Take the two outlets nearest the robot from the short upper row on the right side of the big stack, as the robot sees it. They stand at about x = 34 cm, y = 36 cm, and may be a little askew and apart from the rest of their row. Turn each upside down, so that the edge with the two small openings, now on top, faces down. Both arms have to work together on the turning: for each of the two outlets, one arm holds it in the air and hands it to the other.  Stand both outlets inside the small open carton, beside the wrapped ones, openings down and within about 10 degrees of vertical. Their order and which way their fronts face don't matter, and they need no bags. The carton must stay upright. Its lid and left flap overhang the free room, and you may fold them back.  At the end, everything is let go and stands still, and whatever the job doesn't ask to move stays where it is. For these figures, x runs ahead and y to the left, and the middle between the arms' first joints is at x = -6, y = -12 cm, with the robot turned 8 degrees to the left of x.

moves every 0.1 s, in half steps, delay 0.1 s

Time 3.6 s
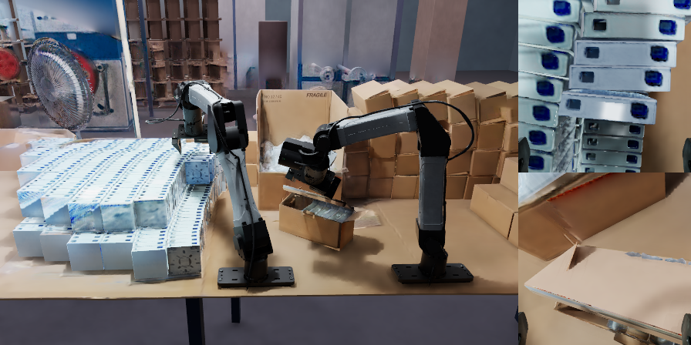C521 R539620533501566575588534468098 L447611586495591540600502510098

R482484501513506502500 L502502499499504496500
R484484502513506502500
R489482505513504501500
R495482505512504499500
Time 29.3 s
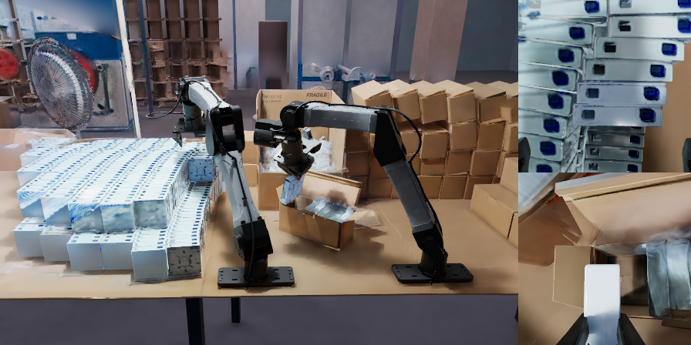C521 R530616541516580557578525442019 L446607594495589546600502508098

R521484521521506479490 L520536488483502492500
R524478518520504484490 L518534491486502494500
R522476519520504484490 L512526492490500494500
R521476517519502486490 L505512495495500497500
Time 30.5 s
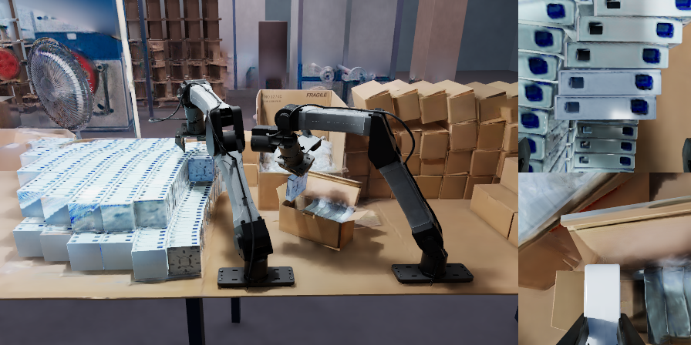C521 R533613544525572564579524443019 L448612592498592540600500506098

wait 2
R500508500501500502490
R502514499503500503490
R504516499505500503490
R502514501508502506490
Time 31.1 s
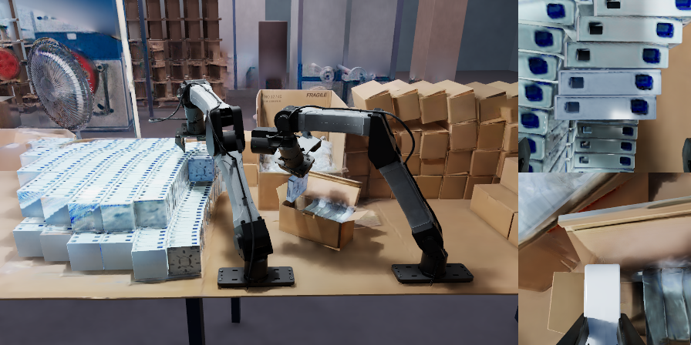C521 R534616544527572564579521443019 L448612592498592540600500506098

R499504502510502514490
R499498502511502516490
R501494502511502518490
R501488502512500520490
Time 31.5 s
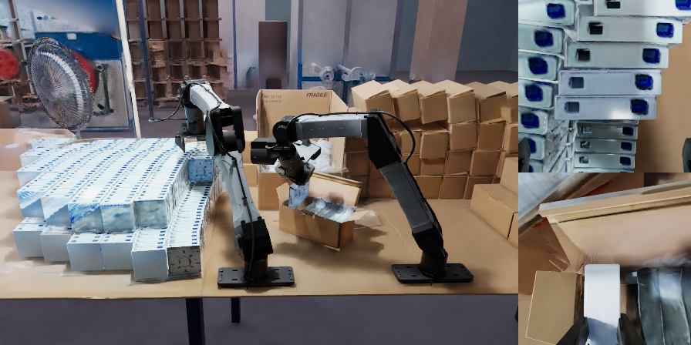C521 R534621544528570565579522443019 L448612592498592540600500506098

R500484500511500518490
R498486501509500518490
R496490501509500516490
R498492501506500515490
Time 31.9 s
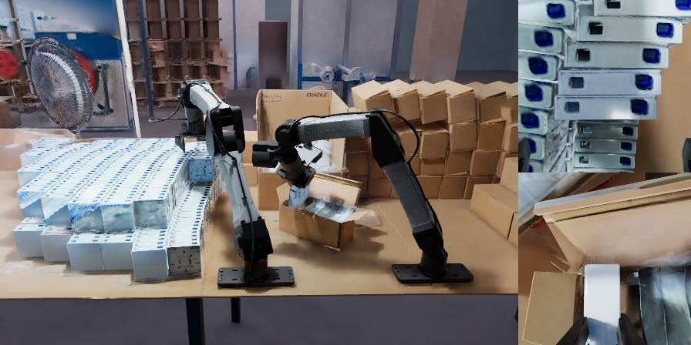C521 R534623544527569567579525443019 L448612592498592540600500506098

R497492497506500515490
R496494495506500515490
R498492494504500515490
R495490491504500515490
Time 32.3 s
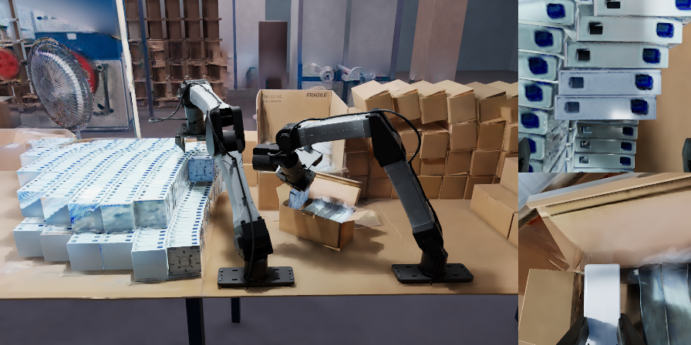C521 R534624544526568568578527444019 L448612592498592540600500506098

R492492486502500516490
R489494484502500514490
R489498482498498515490
R488504480494498516490
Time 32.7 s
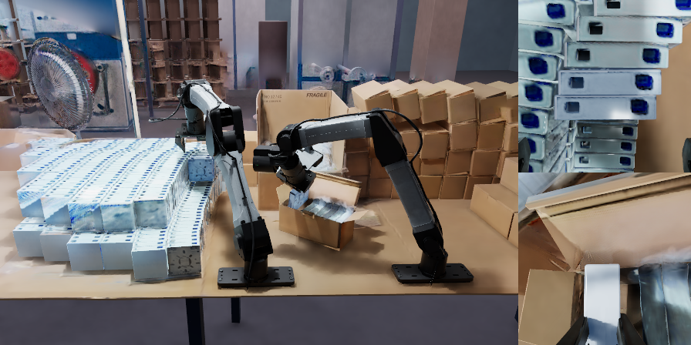C521 R534624544526567570578528444019 L448612592498592540600500506098

R489508484488496518490 L501504504
R491510490483494519490 L502508508
R491514492481494520490 L501512512500498500500
R490516494476492519490 L500514515
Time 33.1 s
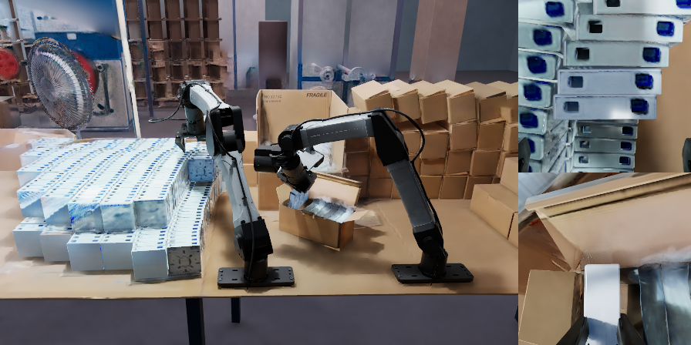C521 R535624544524568569578530444019 L448612592498592539600499506098

R491520496474492518490 L499516519
R489520497471492516490 L502518520
R489524497469492517490 L502520522
R489524499469492517490 L504520520502496501500
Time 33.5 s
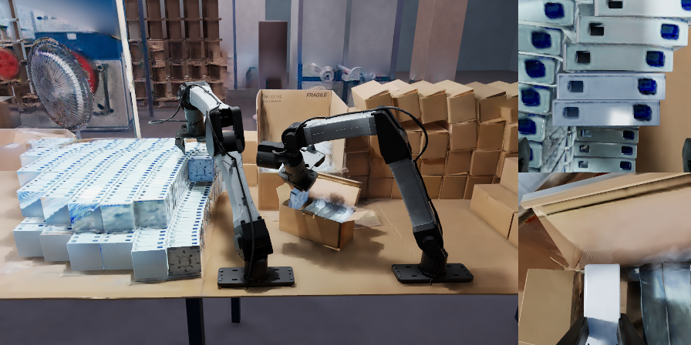C521 R535625545521572566578528444019 L448614594498592539600499507098

R489524499471492516490 L503518518
R487526499471492515490 L501514516
R488524501475492513490 L499500517505498505500
R489522499476492511490 L498498515505498505500
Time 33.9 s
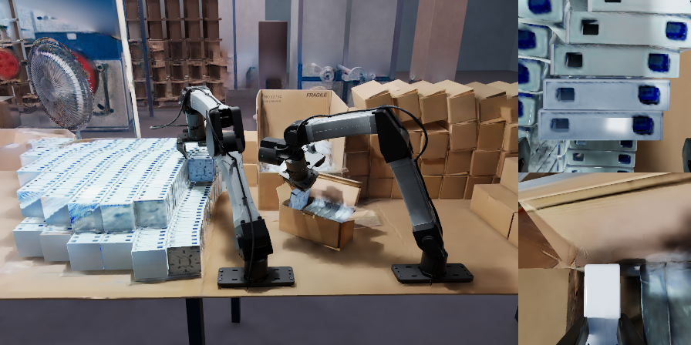C521 R535627546519578560578524443019 L449617595499592539600498508098

R487522499480492510490 L499504511
R485522500481494507490 L500506508
R484522502483494507490 L500502508
R482524503483496505490 L498496509504498505500
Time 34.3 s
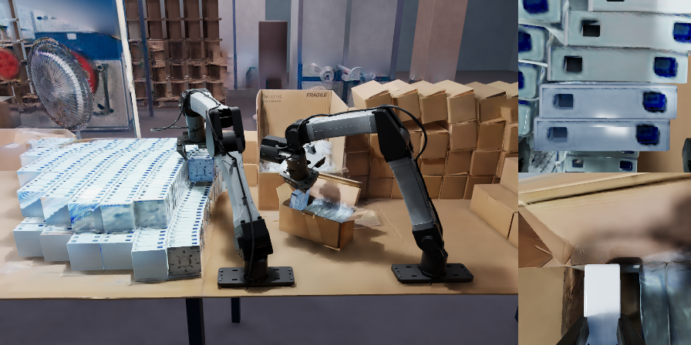C521 R536629547518581556579521443019 L449621595499593537600497508098

R481524505483496505490 L499490511505498505500
R483520505485496504490 L498492509505498505500
R486520502485496504490 L500496508505498505500
R486520502485496504490 L500498508504498505500
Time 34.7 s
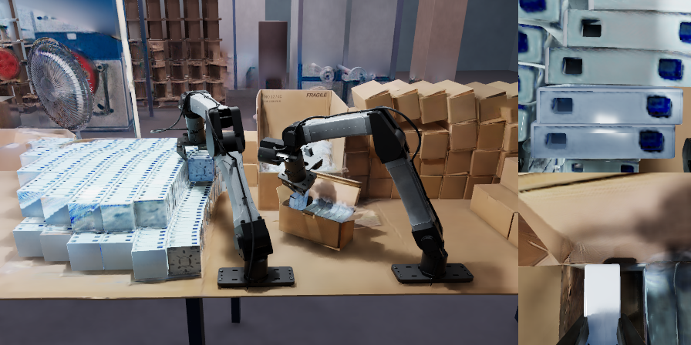C521 R534632548519583553580518443019 L448622596499593538600497508098

R487520504485498504490 L500492508505498505500
R487522504484498502490 L500486508508498506500
R488522501486498502490 L500490508506498507500
R490520501486498502490 L500486506506498507500
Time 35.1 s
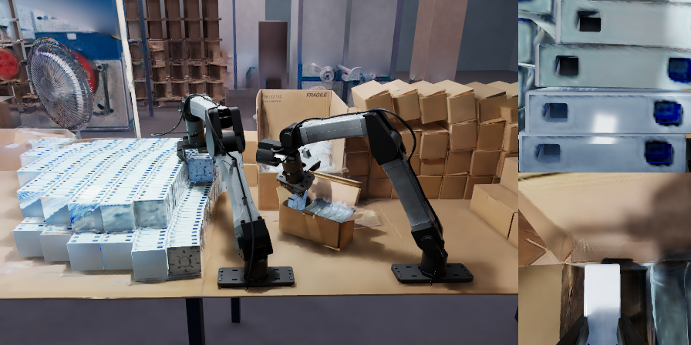C521 R533634549520584551580516442019 L449626596500593536600497508098

R491520498488498501490 L498478509509498508500
R490520501488498501490 L498482507508498506500
R490520501488498501490 L499482504508498506500
R490522501488498501490 L500480506509498508500
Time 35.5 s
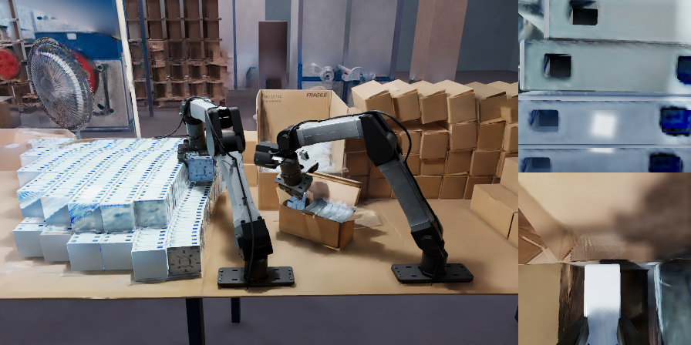C521 R532636550522584550580514442019 L449628596500593536600496508098

R489524499488498501490 L497478505509498508500
R491522498488498501490 L493472506510498507500
R491522498488498501490 L491468505511498509500
R491524498488498503490 L491470505511498509500
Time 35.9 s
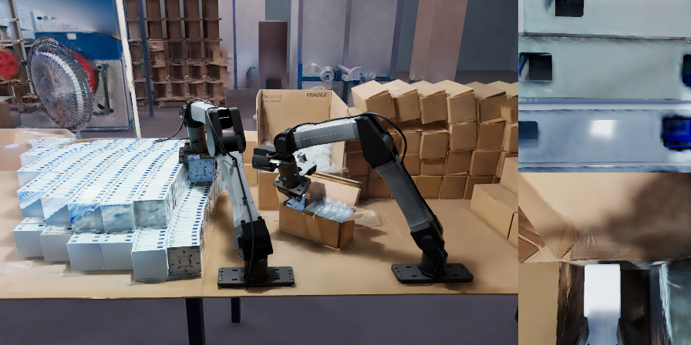C521 R532639550523584549581512442019 L450630596501593536600496507098

R491524498488498503490 L493472504510498507500
R491526498490498503490 L491468505509498508500
R489528499490498503490 L492466502509498508500
R489526499490498503490 L492464502509498508500
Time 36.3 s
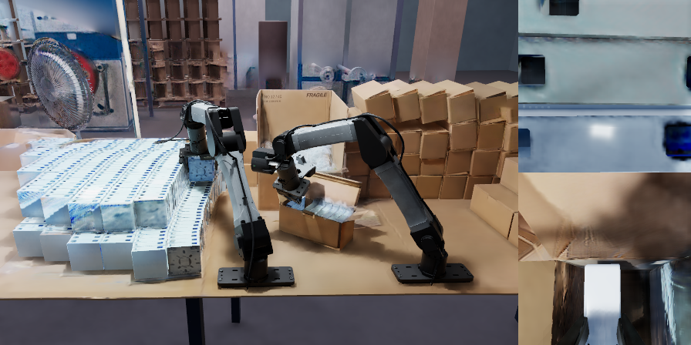C521 R532641550525584548581509442019 L450631597501593536600496507098

R487520499491498505490 L492464502509498508500
R487518499491498507490 L492464502509498508500
R489518499491498507490 L492464502509498508500
R489518499491498507490 L492464502509498508500
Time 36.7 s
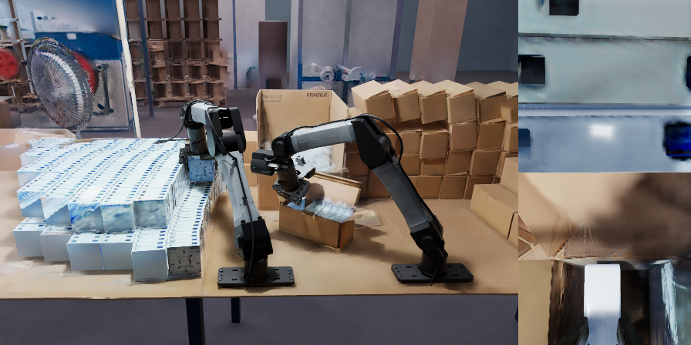C521 R532641550525584548581509442019 L450631597501593537600497507098

R489518499491498507490 L494468502509498508500
R489516499491500507490 L496478501505498505500
R491512496493500506490 L498494501
R493508496 L500506500
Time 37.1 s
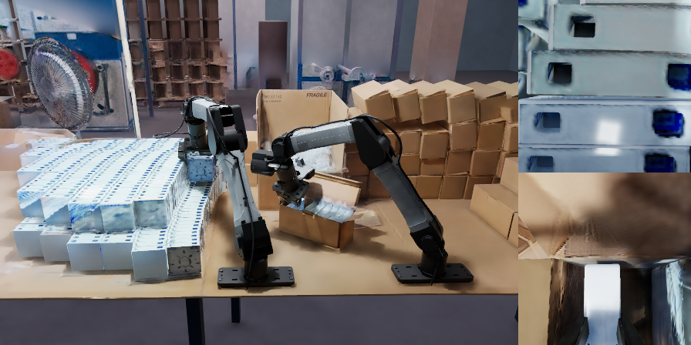C521 R531642551525585547581508442019 L449625597497591541600500508098

R493508496 L500510500
R493506496 L500510500
R495506495 L500510500
R496506495 L502510499
R495506495 L502510499
R496506495 L500510500
R496506495 L500508500
R496506495 L500508500
R496506495 L502508499
R496506495 L500508500
R496506495 L500508500
R496506495 L500508500
R496506495 L500508500
R496506495 L502508501
R496506495 L502506501
R496506495 L500506500
R496506495 L500506500
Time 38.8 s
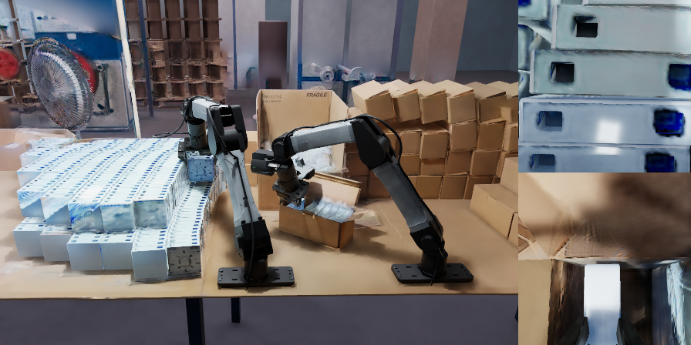C521 R532643551524585546581508442019 L449626597497591540600500508098

R496506495 L500504500
R496506495
R496506495
R496506495
R496506495499500502514 L500500500500500500460
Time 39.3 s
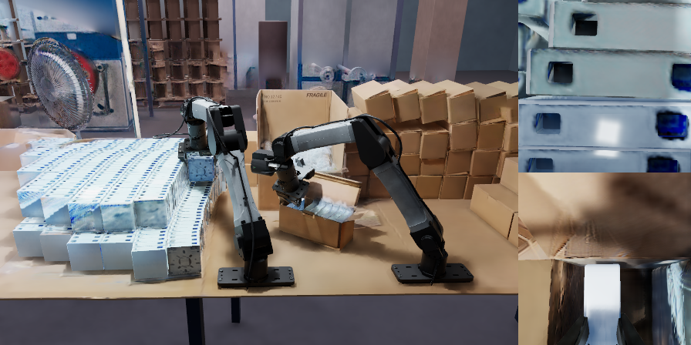C521 R532643551524585546581508442019 L449626597497592540600500508098

R496506495499500502511 L500500500500500500460
R496506495499500502509 L500500500500500500460
R508500500 L500500500500500500460
R513498501502502493500 L500500500500500500460
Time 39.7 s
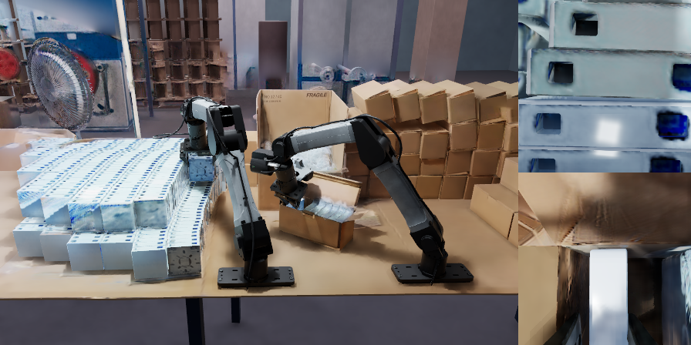C521 R529644550520587544581511442030 L449626597497592540600500508085

R513496501502502493500
R515482500502500493500 L504478493
R516468499502502493500 L508458485
R513446496503502495500 L521436459506502492490
R507424496 L534412436512502484490
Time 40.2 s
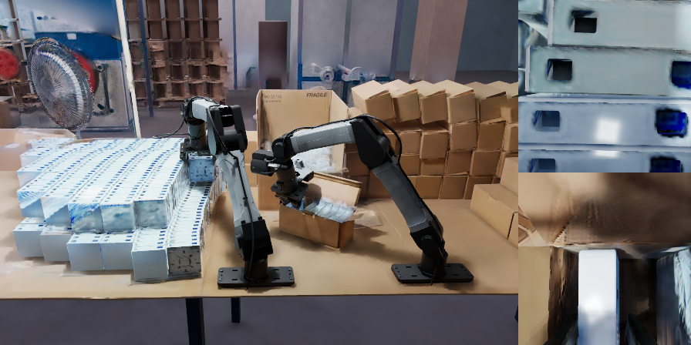C521 R531643550523587543581508442030 L449626596498592539600499508085

R505408495502500506537 L546400420519504480490
R507404490497498511537 L550390413524504476490
R513408486494498514520 L549394424529504477490
R513402488491496526500 L553404429528506475490
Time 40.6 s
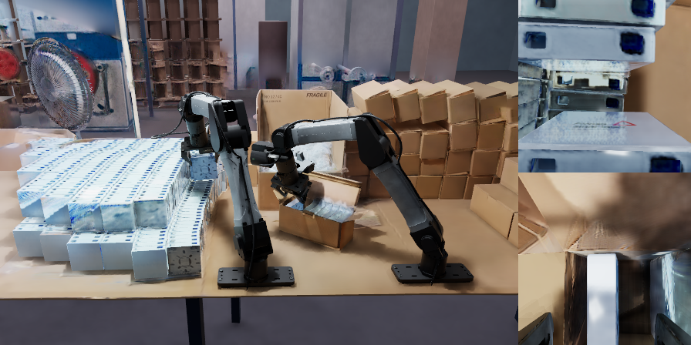C521 R530636549522588542581508441066 L454618584507590543599488509085

R516396489489494534500 L557414432528506473490
R521402494488494539500 L557420436528508475490
R524416495486494539500 L563418436530508473490
R515430496483492542500 L569414437534508472490
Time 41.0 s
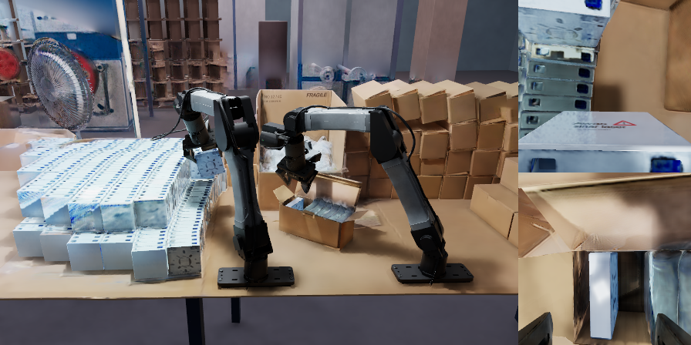C521 R534625548509593536579516441066 L460611574518585550597475508085

R505442496484490540500 L569420443532508474490
R503436497486488546500 L576424445534510472490
R503430495485488550500 L581424448534510467490
R498432494490488544500 L571434459531508470490
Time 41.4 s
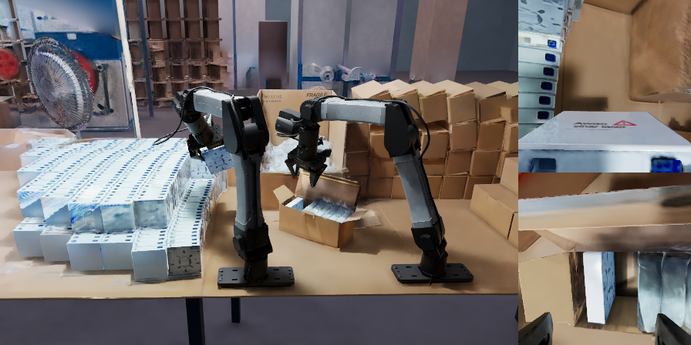C521 R538621548495597525577520439066 L469605565529576558592462503085

R497424497489488549500 L576432462535508469490
R498424494488486551500 L583432462536508467490
R498434494490488544500 L570438468534506472490
R501424496491488548500 L573432473537506471490
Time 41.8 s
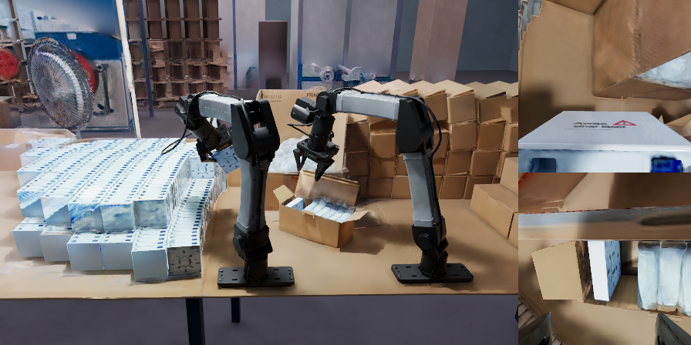C521 R541615549478596517573528437066 L479602558541565564586448498085

R497418490491486555500 L578430474541506468490
R495428489493486548500 L567440479534506474490
R498422492491488550500 L573434477536506473490
R495416491491486555500 L581432477539508470490
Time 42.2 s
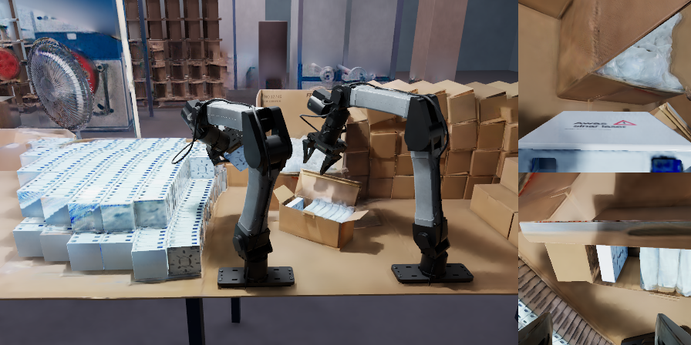C521 R544610550462592509568534435066 L487599555548553570578438493085

R493426490495486547500 L571442480534508474490
R495420491493486550500 L578434476538510473490
R492416488493484554500 L581430477541510470490
R490424486497486549500 L571440478535510476490
